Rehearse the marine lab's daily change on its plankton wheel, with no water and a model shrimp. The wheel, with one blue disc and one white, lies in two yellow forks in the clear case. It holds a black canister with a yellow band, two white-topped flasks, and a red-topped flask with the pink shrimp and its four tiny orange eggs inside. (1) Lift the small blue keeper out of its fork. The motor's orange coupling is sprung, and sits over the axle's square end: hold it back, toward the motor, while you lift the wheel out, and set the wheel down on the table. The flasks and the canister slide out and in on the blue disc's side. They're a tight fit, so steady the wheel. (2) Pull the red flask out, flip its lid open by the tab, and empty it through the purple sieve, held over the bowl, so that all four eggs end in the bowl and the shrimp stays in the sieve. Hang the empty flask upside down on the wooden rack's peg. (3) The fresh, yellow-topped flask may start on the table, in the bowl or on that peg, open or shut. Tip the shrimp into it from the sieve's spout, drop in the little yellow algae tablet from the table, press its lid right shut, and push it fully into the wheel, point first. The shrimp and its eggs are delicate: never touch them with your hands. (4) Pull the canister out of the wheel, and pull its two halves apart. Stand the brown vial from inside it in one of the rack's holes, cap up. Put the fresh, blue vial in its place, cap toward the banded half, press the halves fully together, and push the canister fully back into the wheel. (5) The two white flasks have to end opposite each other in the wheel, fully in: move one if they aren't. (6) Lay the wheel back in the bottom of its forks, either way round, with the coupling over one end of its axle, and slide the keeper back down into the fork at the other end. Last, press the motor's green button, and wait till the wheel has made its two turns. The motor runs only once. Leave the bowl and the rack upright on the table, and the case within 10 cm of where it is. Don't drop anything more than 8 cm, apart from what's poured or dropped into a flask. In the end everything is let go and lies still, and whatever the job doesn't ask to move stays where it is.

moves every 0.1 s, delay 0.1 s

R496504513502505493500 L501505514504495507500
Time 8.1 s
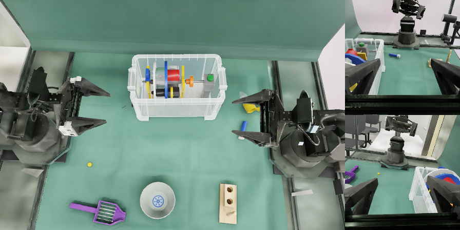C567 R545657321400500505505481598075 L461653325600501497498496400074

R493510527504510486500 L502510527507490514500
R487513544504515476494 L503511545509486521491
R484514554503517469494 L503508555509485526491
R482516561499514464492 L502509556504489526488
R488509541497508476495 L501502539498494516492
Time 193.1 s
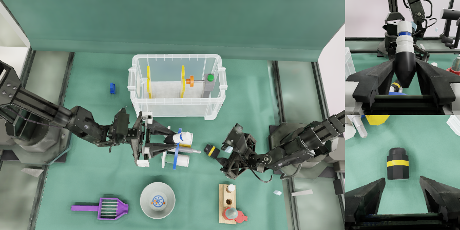C567 R547719314451580534556499583052 L507673309600498495495500400026

R484513504
R486510502
R487508502
R491503501
R494500500
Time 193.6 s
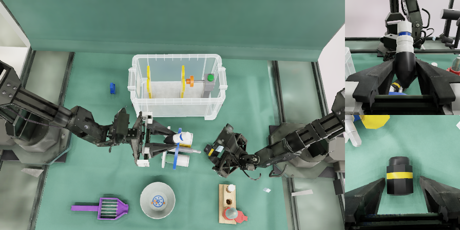C567 R542726316451581534555499583052 L507673309600498495495500400026

R495497498
R495497498
R496497498499500501460
R496497498499500501460
R497497499499500501462
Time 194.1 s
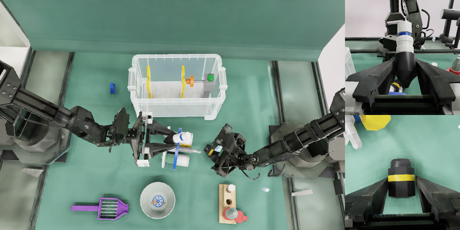C567 R541726316451580533555500583036 L507673309600498495495500400026

R498497499500500501466
R499499500500500501466
R499498500500500501466
R499485499
R499473500
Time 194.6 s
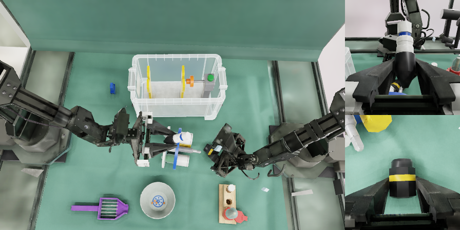C567 R541725316451580533555499583036 L507673309600498495495500400026

R498464499499499498490
R497461498498499497490
R496459497497498494490
R494457496496497493490
R492453495495496491490
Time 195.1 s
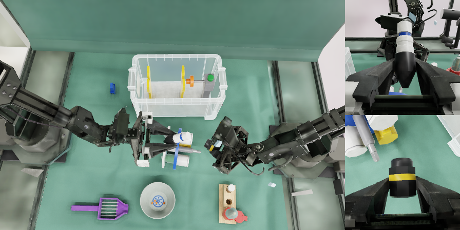C567 R540708316455584530549495587036 L507673309600498495495500400026

R490449494494494489490
R487442492493491485490
R485438492493490482490
R482434490492488480490
R481435489492487478490
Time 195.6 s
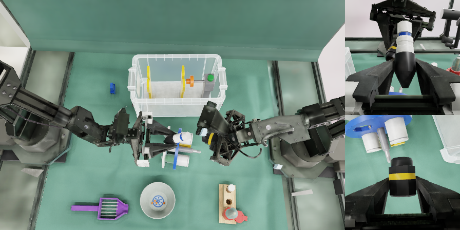C567 R534682314474595517533492594036 L507673309600498495495500400026

R482439490493487479490
R484444491493488481490
R485453492494488482490
R486460493494488483490
R486474493495489484490
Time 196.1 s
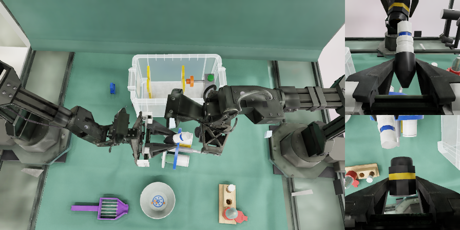C567 R527659311502600505511495599036 L507673309600498495495500400026

R487485493495490485490
R492494495497494491490
R496497497498497497490
R498497499
R498498499
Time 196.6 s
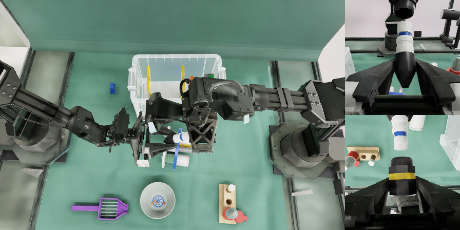C567 R524656309516599502502498600036 L507673309600498495495500400026

R499498500
hold
hold
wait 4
R501502500500501500490
R502505499
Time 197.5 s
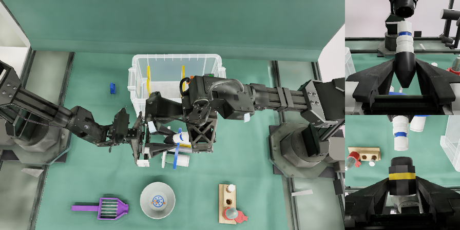C567 R524656309515599501501499600036 L507673309600497495495500400026

R503504499
R503502499
R502501499
R501502500
R499504500
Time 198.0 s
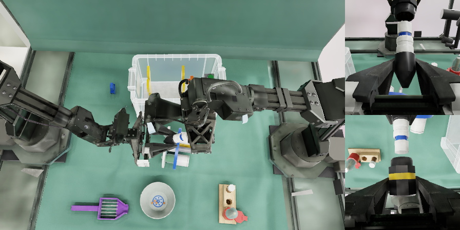C567 R523657309514599501501499600036 L507673309600497495495500400026

R499505500
R500505500
R501505500
R502504500
R501504500
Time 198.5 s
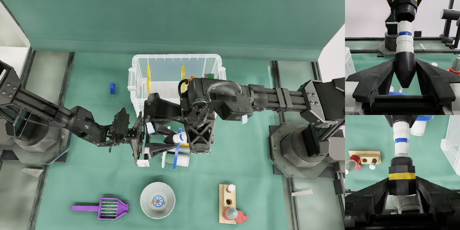C567 R523657309513599501501499600036 L507673309600497495495500400026

R502504500
R501504500
R501503500
R501502500
hold
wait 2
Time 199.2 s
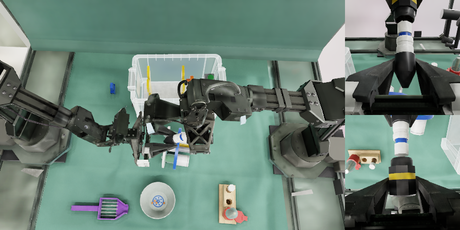C567 R523658309515599501502499600036 L507673309600498495495500400026

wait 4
R499500500
R498501499500501500490
R497502499
R496501499
R494500499500501501490
R493500500
R492501500
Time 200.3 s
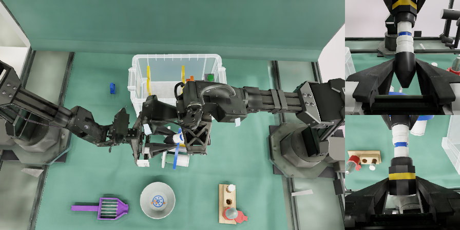C567 R522660309516599501504499600036 L507673309600498495495500400026

R492502500
R492502500
R492503500
R491503500
R491502500
